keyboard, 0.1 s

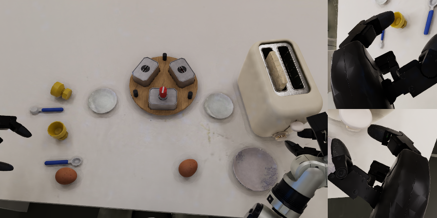R 322 584 214, -54 72 45, 79 24 56, 45, tips 3 57 132, 1 111 128, -40 44 61. L -323 540 173, 72 67 -17, -30 9 -95, 63, tips -7 -48 133, -8 -121 135, -41 -42 56. Camera 677, 0 89 45, 100 0 0

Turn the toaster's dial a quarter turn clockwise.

R> f2 w2 z7 L> z6
